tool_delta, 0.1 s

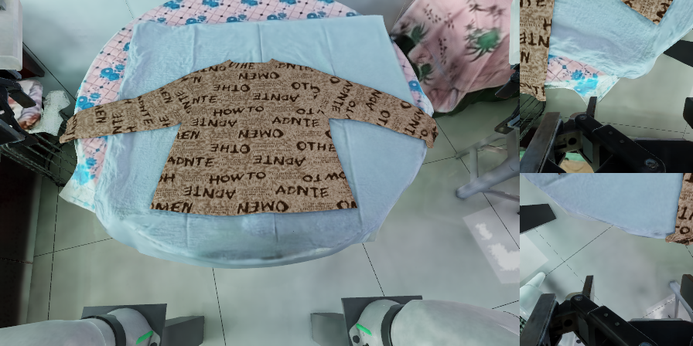R 450 401 316, 1 100 0, 38 0 93, 85. L -411 399 288, 1 100 1, 37 1 -93, 85. Camera 718, 0 90 43, 100 0 0

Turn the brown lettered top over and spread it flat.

R502503501500501500499 L501497501499500500499
